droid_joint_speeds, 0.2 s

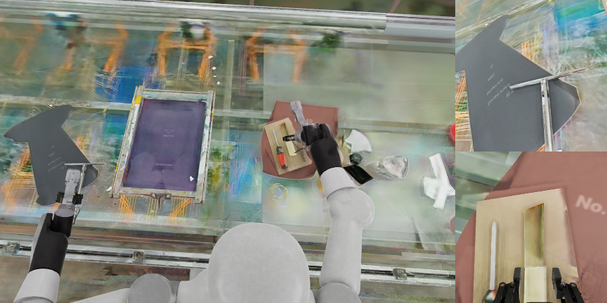R joints 83 17 -107 -28 98 48 5, 688 -213 47, 44 12 -89, 26 -96 0, 39. L joints -91 105 117 -90 -65 22 3, 356 686 83, 61 38 -69, 7 -90 -43, 31. Camera 23 53 1254, 43 1 -90, 6 -100 1

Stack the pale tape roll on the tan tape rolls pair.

[0.00, -0.01, -0.01, 0.03, -0.01, 0.00, 0.03, 0.43, 0.00, 0.00, 0.00, 0.00, 0.00, 0.00, 0.00, 0.55]
